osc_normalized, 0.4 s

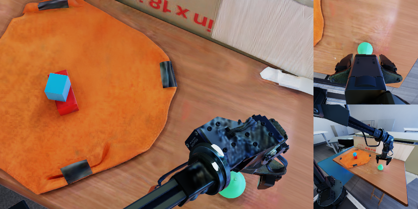R 285 -155 79, 0 0 -100, 26 -97 0, 55. Camera 99 -131 743, 31 16 -94, 45 -89 0

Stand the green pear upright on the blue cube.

[-0.008, 0.007, -0.147, -0.003, -0.004, 0.000, -0.99]
